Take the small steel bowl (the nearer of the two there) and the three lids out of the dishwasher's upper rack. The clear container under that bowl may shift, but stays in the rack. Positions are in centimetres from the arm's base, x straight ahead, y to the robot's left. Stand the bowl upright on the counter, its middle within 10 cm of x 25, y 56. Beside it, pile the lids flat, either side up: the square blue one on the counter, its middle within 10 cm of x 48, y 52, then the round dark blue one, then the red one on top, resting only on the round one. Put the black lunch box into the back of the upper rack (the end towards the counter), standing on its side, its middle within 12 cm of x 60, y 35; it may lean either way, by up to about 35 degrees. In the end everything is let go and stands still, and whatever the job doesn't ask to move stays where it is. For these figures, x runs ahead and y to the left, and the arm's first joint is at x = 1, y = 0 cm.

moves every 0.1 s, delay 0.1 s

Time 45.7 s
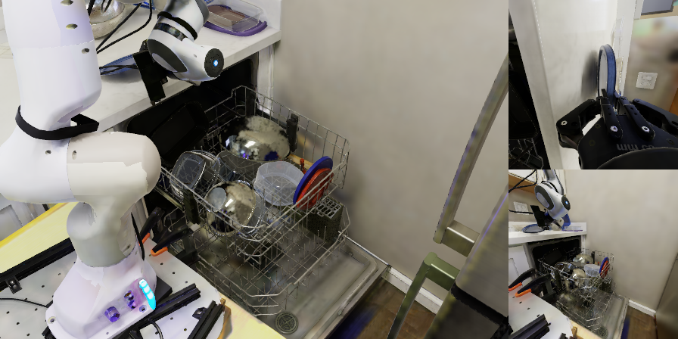C543 R415661538432535565475406524014e431550422

R500499498
R499499498
R499499498
R499499498
R499499498
R500499498
R500501498498499498527
R500503498496499496527
R500512497491500490526
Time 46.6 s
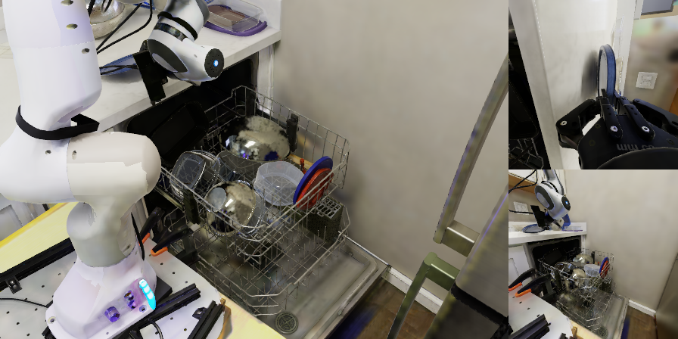C543 R415662538432535565475406524019e431550422

R501518498485500485516
R500519499482500482507
R499516502481501481500
R499511503482502482500
R500508503483502483500
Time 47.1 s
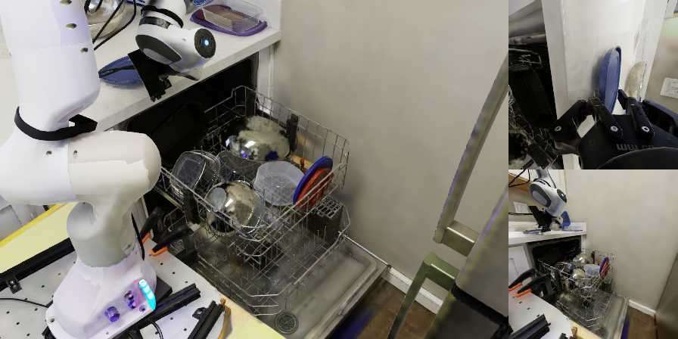C543 R415670536440558555457418538040e429549421

R508503497489502489500
R516499492494503494500
R528496482497503497500
R536494472498503498500
R530492473498502499500
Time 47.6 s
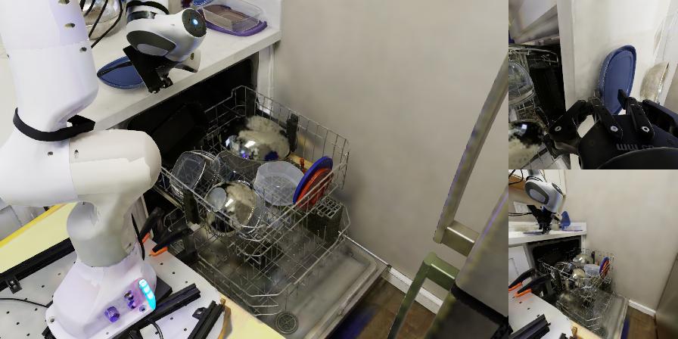C543 R418673534448570549448428547040e427549420

R529491469
R527492466
R530494462
R522494469
R527497477499499500500
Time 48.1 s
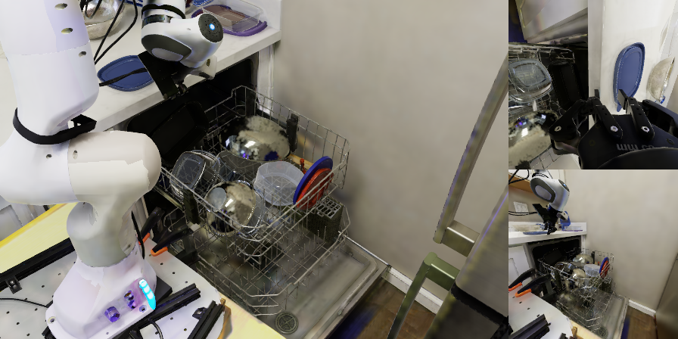C543 R431673524450571549448430549040e431546415

R532501484497499498500
R539505488495499496500
R531504492495499497500
R533507494494500498500
R536510497493500498500
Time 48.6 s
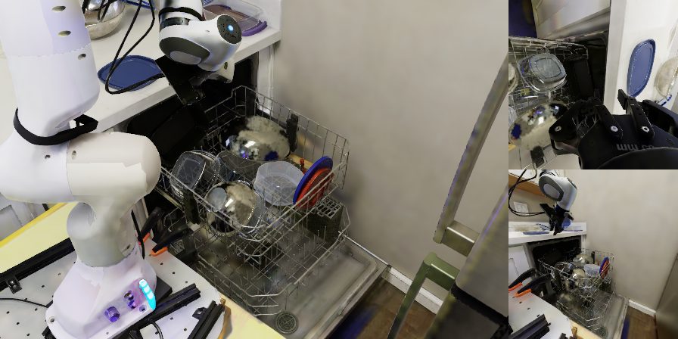C543 R443674518452574546445433550040e434545414

R543512498493501497500
R535510501494501498500
R536511501494501497500
R539512501493501497500
R544513501492501496500
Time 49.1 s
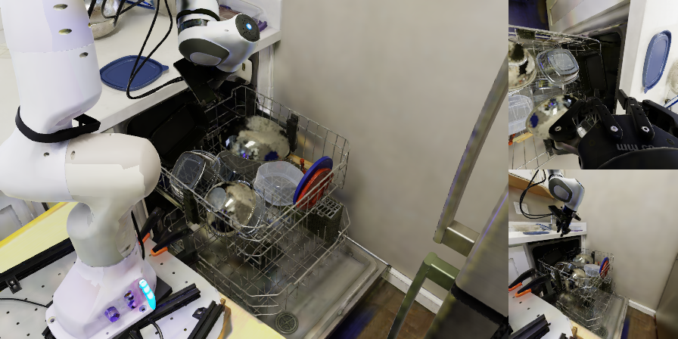C543 R456678516455579542442438553040e437547417

R535510502493501497500
R537511502493501497500
R540512501493500497500
R546513501492500496500
R537510502493501497500
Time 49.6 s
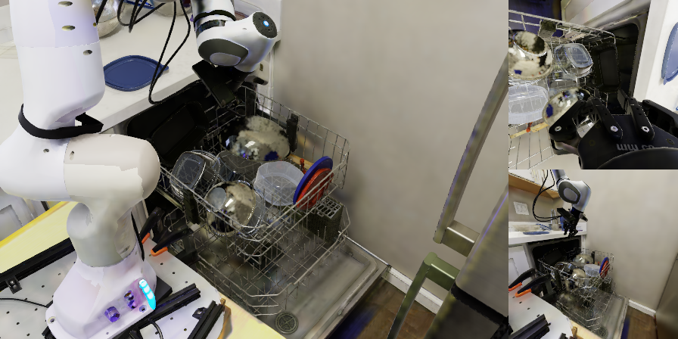C543 R469682514459583536439445557040e439550421

R539511502493501497500
R541512502493501496500
R546513501492501496500
R537510502493501497500
R539510502493501497500
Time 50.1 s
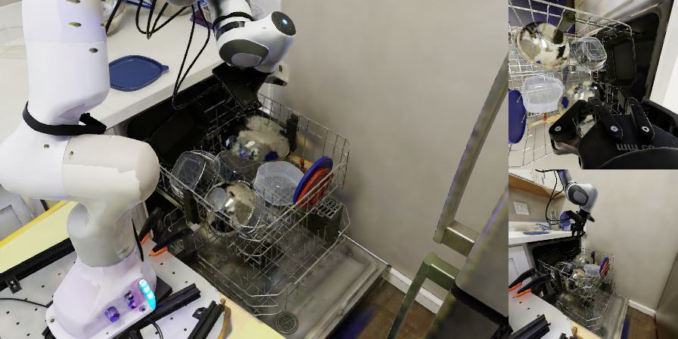C543 R483686513463587531436452560040e443555426

R542511501492501496500
R547512501492501495500
R538509502493501496500
R539510502493501496500
R542511501492501496500
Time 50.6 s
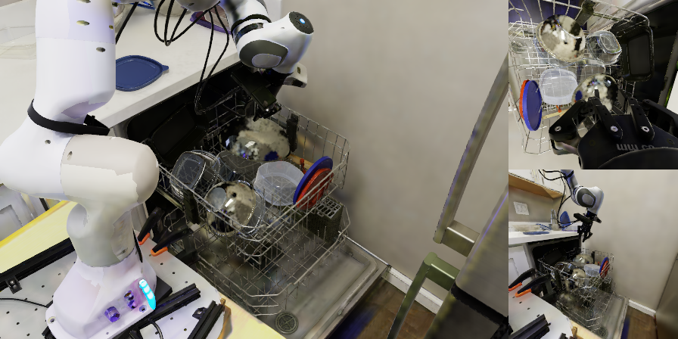C543 R497690511467591525434458562040e447560431

R548511501492501495500
R539509502493501496500
R541509502493501496500
R543510502493501496500
R549511501492501495500
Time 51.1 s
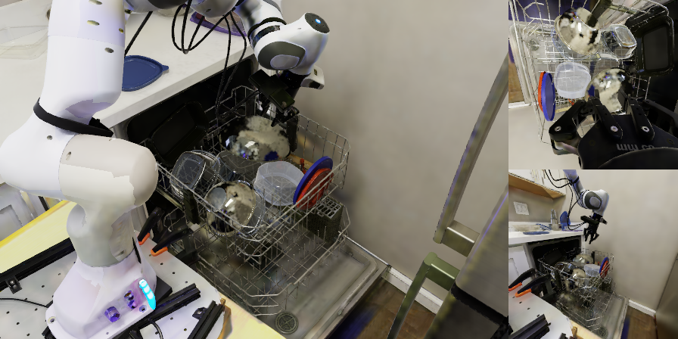C543 R510694509471594520432465564040e451566436

R539508502493501496500
R541509502493501495500
R543509502492501495500
R549510502491501494500
R539507503493501495500
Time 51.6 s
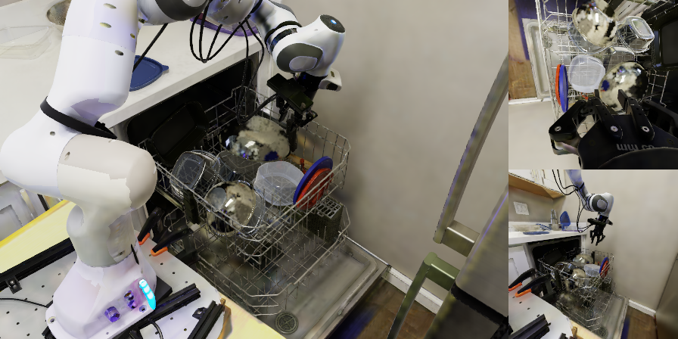C543 R524698507475596514430473566040e457573439

R541509503493501495500
R544511502492500495500
R549512502492500494500
R540509503493501495500
R539515503493501495500
